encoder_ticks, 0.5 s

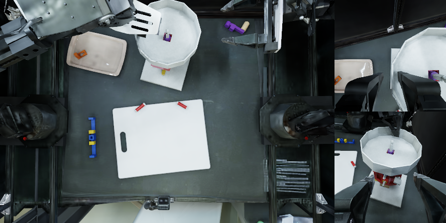R joints -66 -17 33 77 61 -105, 231 -151 299, 0 94 -34, 99 4 11, 61. L joints 25 12 -16 18 78 -53, 256 70 247, 38 -10 -92, -25 -97 0, 25. Camera 15 -8 701, 3 -1 -100, 0 -100 1
1298,1854,2419,2925,2747,851,61,2335,2182,1866,2258,2938,1446,25

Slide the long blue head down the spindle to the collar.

1298,1854,2419,2925,2747,851,62,2346,2166,1753,2182,3106,1460,26
